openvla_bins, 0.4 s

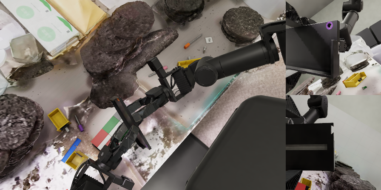R -59 76 704, -80 53 -28, -36 -5 93, 101. L -34 96 716, 56 -81 17, -35 -4 94, 88. Camera 946, 0 -31 -95

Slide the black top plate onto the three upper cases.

129 127 129 128 127 129 240 128 128 128 128 128 128 111
